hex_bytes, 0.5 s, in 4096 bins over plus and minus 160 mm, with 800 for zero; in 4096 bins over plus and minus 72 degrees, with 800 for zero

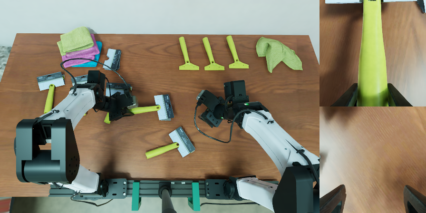R 196 709 233, -35 89 28, 61 -1 80, 60. L -112 716 237, 64 77 4, 16 -8 -98, 27. Camera 794, 1 94 34, 100 -1 0

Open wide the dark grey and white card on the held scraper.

9BB838AECA589565E48DA6AA7FD9B88097E47E4FFF
